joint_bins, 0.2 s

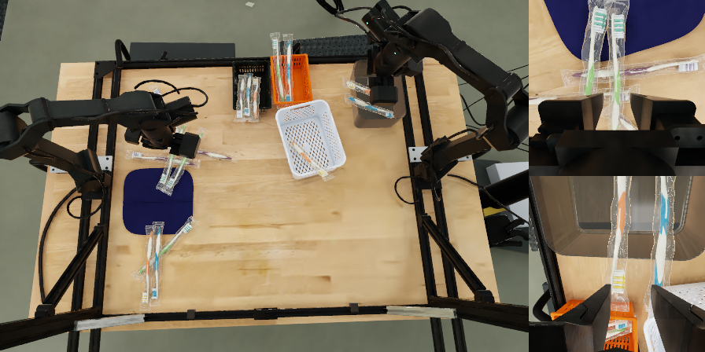R joints -51 83 74 -72 -1 131, 213 -280 175, 14 11 -98, -99 3 -14, 26. L joints 22 83 48 -56 0 -53, 78 255 62, 0 0 -100, 28 96 0, 31. Camera -270 3 1027, 26 -1 -96, -3 -100 0

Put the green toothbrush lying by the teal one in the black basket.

128 128 128 128 128 128 83 128 133 118 143 128 128 101
